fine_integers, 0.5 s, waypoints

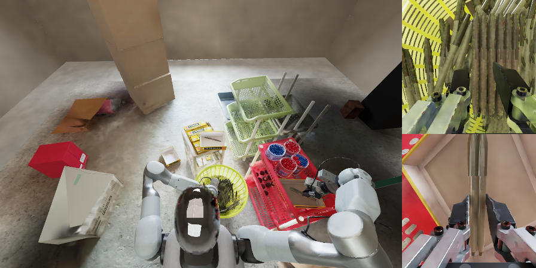R 250 -596 635, 13 18 -97, 86 -51 2, 17. L 371 -103 354, 37 -17 -91, -39 -92 1, 24. Camera -51 -17 1556, 63 2 -77, 0 -100 -2
25015,-59564,63501,-26329,-15064,-3132,1746,37108,-10265,35383,29261,-5951,6247,2386

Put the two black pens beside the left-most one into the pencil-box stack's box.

24957,-59765,61740,-26238,-14833,-3182,0,37074,-10158,33916,29258,-5966,6274,2504
